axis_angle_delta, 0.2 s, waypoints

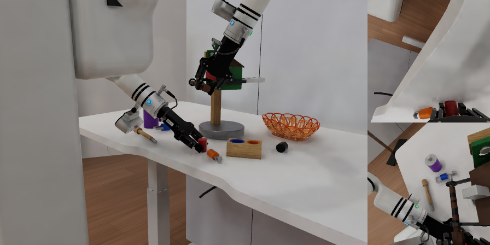R 296 -34 165, -23 45 -87, 81 -41 -42, 32. L 263 -46 17, 34 -72 -61, 91 42 1, 31. Camera -362 -607 282, 69 68 -24, 70 -71 0

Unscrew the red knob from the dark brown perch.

right position: 0.0 -0.2 -0.1; rotation: 0.06 0.26 -0.96 0.6; gripper: 0.0
left position: 0.1 -0.1 0.2; rotation: -0.49 0.42 0.76 0.2; gripper: 3.3
